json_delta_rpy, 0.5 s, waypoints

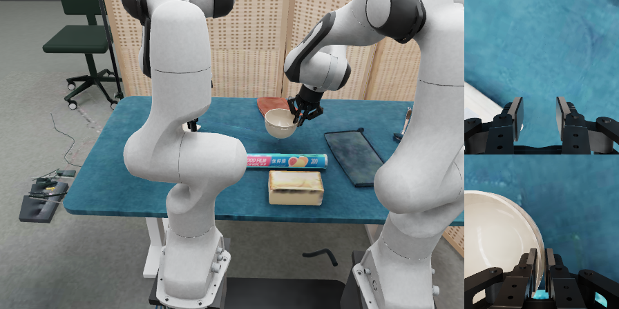R 516 -20 126, 9 23 -97, -13 -96 -24, 7. L 453 347 120, -18 -11 -98, -84 -49 21, 30. Camera -572 82 821, 78 9 -62, 12 -99 0

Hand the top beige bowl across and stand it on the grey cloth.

{"right": {"position": {"x": 10.2, "y": 22.5, "z": -48.6}, "rotation": {"roll": -1.3, "pitch": -0.1, "yaw": -1.5}, "grip": 0.00}, "left": {"position": {"x": 2.9, "y": -4.5, "z": 0.0}, "rotation": {"roll": 0.0, "pitch": 0.0, "yaw": 1.0}}}
